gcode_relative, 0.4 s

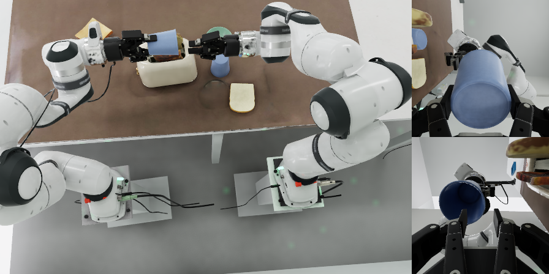R 394 -6 261, -5 99 11, -2 11 -99, 40. L 387 107 303, 9 -99 -7, 1 -6 100, 68. Camera -178 -26 1145, 27 -1 -96, -7 -100 -1

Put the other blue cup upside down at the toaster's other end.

T1 G91 G1 X1.7 Y-23.7 Z-2.2 A-0.1 B-0.2 C0.1 S40.1
T2 G91 G1 X-1.1 Y46.0 Z-2.4 A10.8 B0.8 C-0.1 S27.9
